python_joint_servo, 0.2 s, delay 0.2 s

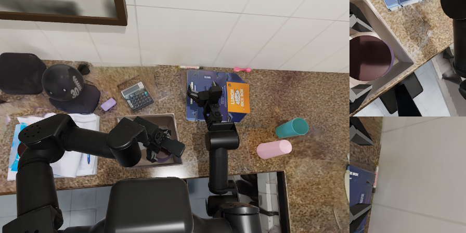R joints 0 -8 -1 -117 -8 41 6, 565 -228 172, 95 15 -26, 15 -99 -1, 107. L joints -63 26 -82 -134 -1 73 -72, 262 -46 164, -17 -30 -94, -86 50 -1, 102. Camera 161 -7 992, 27 -11 -96, -3 -99 11
right.servo_j([-0.004, -0.141, -0.016, -2.043, -0.142, 0.708, 0.111])
right.gripper.move(0.107)
left.servo_j([-1.096, 0.447, -1.424, -2.343, -0.012, 1.274, -1.265])
left.gripper.move(0.102)

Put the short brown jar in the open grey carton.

left.servo_j([-1.163, 0.539, -1.338, -2.423, 0.040, 1.276, -1.359])
left.gripper.move(0.101)
